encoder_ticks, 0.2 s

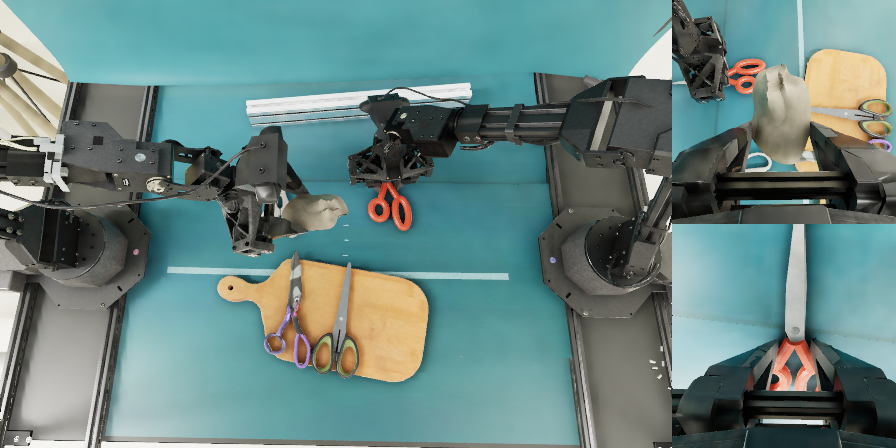R joints -24 25 13 5 54 55, 153 -87 13, -6 0 -100, 13 -99 -1, 30. L joints 6 -16 34 -10 28 13, 27 60 220, -1 -71 -70, -100 0 2, 52. Camera -168 2 806, 29 1 -96, 2 -100 -1
1778,2328,2197,2109,2658,2676,30,2118,1862,2433,1929,2363,2197,52

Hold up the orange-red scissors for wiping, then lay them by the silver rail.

1780,2330,2195,2105,2660,2676,44,2118,1862,2433,1929,2363,2197,12
